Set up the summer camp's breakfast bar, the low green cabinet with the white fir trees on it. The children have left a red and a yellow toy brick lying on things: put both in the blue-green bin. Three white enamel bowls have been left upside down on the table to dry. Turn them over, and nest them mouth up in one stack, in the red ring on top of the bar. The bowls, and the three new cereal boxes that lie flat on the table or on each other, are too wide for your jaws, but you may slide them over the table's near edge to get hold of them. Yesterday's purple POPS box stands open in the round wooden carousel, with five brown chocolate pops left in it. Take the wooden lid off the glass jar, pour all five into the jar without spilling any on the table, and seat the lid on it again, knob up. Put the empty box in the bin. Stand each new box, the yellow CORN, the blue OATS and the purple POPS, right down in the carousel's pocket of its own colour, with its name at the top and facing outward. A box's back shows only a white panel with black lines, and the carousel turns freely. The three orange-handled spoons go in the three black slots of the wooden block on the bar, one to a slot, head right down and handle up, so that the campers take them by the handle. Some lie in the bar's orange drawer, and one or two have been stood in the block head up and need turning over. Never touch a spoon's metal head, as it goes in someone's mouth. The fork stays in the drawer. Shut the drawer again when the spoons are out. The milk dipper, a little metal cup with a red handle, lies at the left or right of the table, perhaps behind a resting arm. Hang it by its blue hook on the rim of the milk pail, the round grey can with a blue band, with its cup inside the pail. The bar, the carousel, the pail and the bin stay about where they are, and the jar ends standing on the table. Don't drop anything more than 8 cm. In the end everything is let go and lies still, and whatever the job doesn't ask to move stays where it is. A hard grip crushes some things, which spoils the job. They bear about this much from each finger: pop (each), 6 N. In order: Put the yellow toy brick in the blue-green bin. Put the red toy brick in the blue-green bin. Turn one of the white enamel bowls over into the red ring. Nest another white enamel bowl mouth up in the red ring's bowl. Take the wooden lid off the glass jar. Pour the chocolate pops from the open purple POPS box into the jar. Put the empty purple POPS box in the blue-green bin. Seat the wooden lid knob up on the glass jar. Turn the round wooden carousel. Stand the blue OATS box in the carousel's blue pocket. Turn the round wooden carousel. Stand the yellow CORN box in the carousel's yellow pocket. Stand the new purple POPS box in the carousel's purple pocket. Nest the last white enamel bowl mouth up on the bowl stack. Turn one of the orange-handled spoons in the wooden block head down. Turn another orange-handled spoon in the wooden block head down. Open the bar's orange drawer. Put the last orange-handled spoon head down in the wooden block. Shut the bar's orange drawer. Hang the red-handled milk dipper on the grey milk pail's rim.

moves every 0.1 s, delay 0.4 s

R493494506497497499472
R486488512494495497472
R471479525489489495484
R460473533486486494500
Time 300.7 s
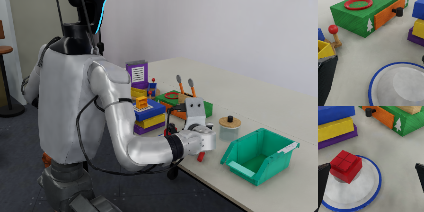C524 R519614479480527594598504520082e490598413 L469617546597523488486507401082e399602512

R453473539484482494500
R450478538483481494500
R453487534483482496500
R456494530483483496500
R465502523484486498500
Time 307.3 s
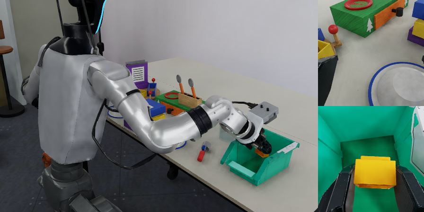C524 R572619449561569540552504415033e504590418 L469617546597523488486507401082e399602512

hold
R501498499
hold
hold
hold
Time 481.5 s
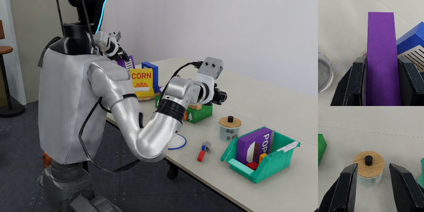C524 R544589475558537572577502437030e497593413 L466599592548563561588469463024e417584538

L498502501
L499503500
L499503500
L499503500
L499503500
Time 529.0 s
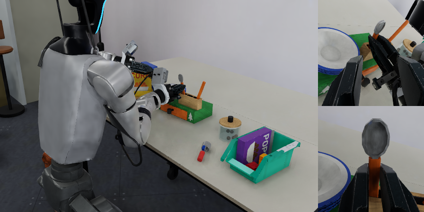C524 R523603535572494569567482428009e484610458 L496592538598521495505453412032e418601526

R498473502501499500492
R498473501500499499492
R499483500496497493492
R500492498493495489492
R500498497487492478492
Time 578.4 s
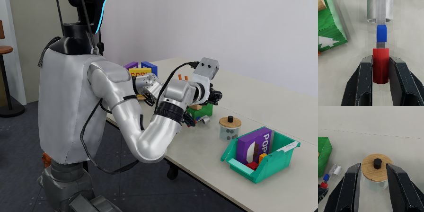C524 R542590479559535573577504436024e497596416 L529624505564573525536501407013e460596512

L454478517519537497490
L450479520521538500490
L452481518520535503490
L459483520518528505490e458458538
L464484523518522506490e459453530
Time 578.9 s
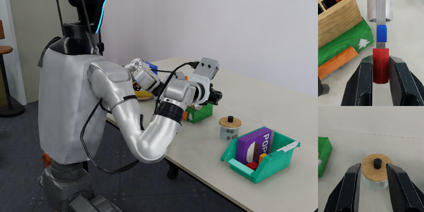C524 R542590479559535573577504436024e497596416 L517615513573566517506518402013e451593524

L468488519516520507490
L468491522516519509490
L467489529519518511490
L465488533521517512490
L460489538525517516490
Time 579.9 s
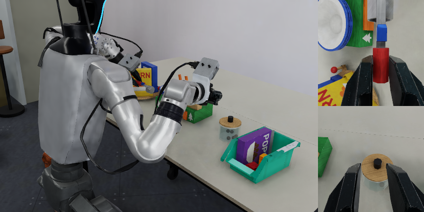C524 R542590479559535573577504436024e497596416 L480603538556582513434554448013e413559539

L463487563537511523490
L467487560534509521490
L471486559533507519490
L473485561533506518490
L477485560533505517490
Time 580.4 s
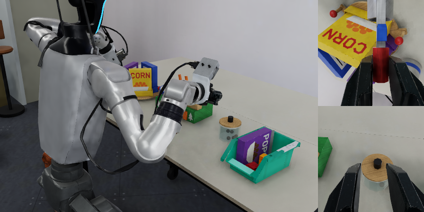C524 R542590479559535573577504436024e497596416 L461598562533582547409540494013e402553532

L478484561533504516490
L483487550527503512490
L486490541522501510490
L490499527514499505490
L492507518510498502490
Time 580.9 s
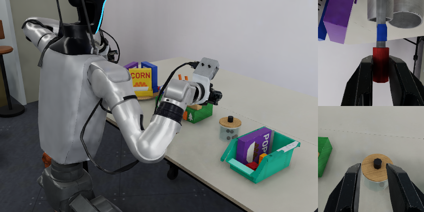C524 R542590479559535573577504436024e497596416 L451594587521558579402509520013e402553532

L493514511506498500490
L494517507504498499490
L494519505503498499490
L493520504503497499490
L493510505504497499490
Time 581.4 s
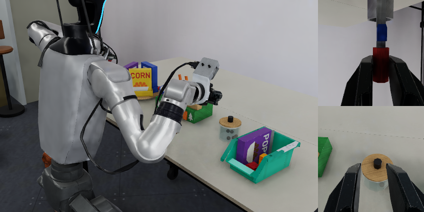C524 R542590479559535573577504436024e497596416 L450598594520548586403498524013e404557535

L493500507504497499490
L494495507503498500490
L494495507502498500490
L494495506502498500490
L494496506502498500490
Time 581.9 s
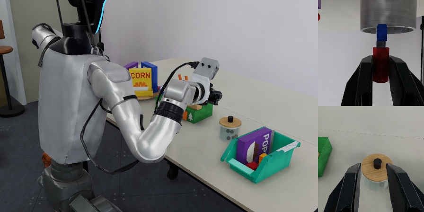C524 R542590479559535573577504436024e497596416 L449606594520547586403499523013e406560536

L495496505502498500490
L497496504
L499496502
L500497502
hold
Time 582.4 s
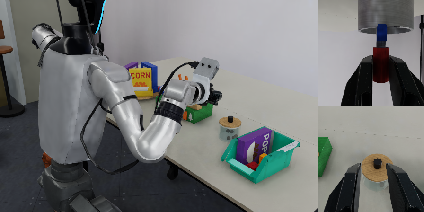C524 R542590479559535573577504436024e497596416 L448606595519547586403498522013e406560536

hold
hold
hold
L499501496
L498501493500501499490
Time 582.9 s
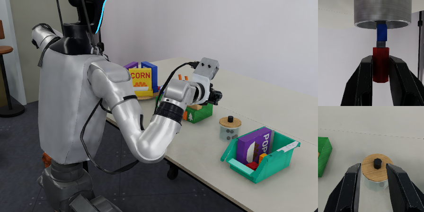C524 R542590479559535573577504436024e497596416 L448605596518545587402498522013e405560536

L498503494
L498507496
L499511499
L500513499
L500510500
L499505500
L499503499
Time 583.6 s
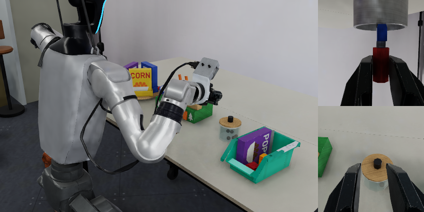C524 R542590479559535573577504436024e497596416 L447606594519545587402499522014e405560536

L499502499
L499502499
L499503499
L499502499
hold
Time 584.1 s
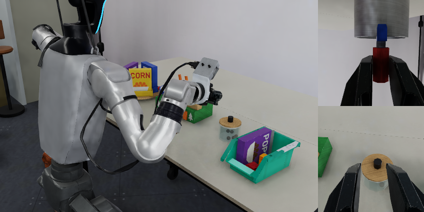C524 R542590479559535573577504436024e497596416 L447608594519545587402499522014e406561537

hold
hold
L500501500500500500514
L500501500500500500511
L500500500500500500508
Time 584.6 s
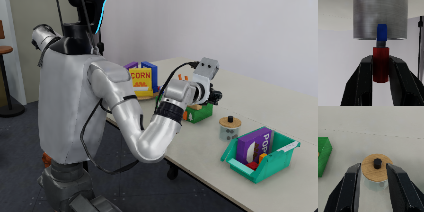C524 R542590479559535573577504436024e497596416 L447609594519545587402499522014e406562537

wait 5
L498495489
L495490479
L493483469
L493481464
L494481464
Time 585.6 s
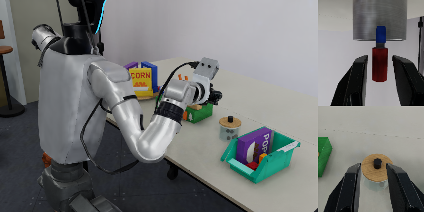C524 R542590479559535573577504436024e497596416 L447608593519545587402499522024e404560535

L494483467
L497491479
L499498490
L499502497
L498501499
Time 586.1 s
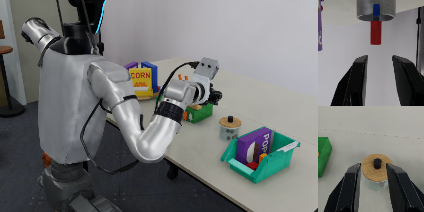C524 R542590479559535573577504436024e497596416 L443599580519544588402499522024e400553531

L498502499
L498501500
hold
hold
hold
hold
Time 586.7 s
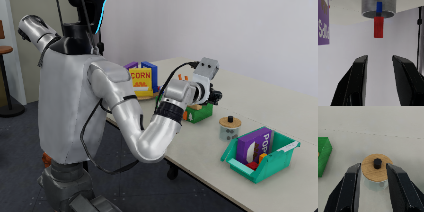C524 R542590479559535573577504436024e497596416 L443598578520544587403500522024e399551529

hold
hold
hold
hold
hold
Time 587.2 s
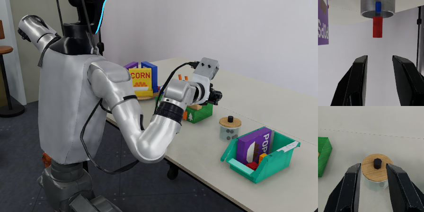C524 R542590479559535573577504436024e497596416 L443598578520544587403499522024e399551529

hold
hold
hold
hold
hold
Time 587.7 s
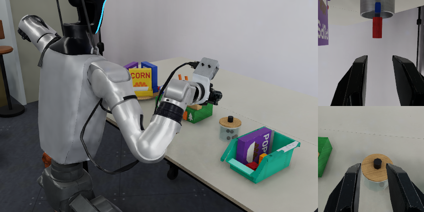C524 R542590479559535573577504436024e497596416 L443598578520544587403499522024e399551529

done
